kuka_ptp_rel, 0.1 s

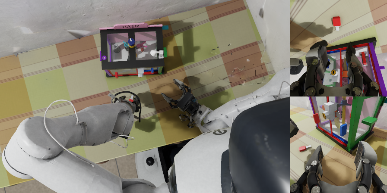R joints -34 -70 -39 -93 8 52 -68, 315 55 92, 82 57 -3, 57 -82 0, 70. L joints -31 -49 73 -127 158 -27 0, 300 222 90, 28 -17 -94, 55 84 1, 36. Camera 209 171 1185, 8 -1 -100, -25 -97 -1

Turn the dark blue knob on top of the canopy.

R: GRIP(69.7)
L: PTP_REL {A1 -5.70, A2 -0.76, A3 0.44, A4 -0.19, A5 -0.17, A6 4.15, A7 4.96}
L: GRIP(42.0)
